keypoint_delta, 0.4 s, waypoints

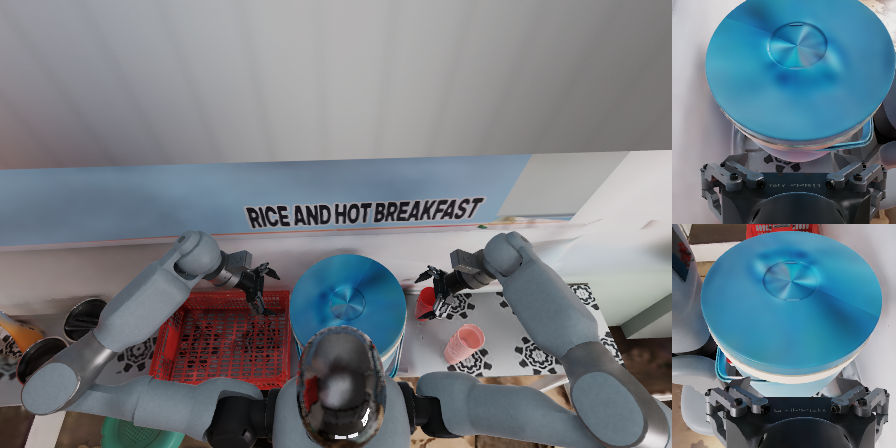R 211 960 401, -54 84 1, 3 1 100, 101. L -165 974 419, 51 86 5, 1 5 -100, 102. Camera 1395, -1 83 56, 100 1 0

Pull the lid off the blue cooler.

R495500503501499493498500502 L524497499468507484475523484
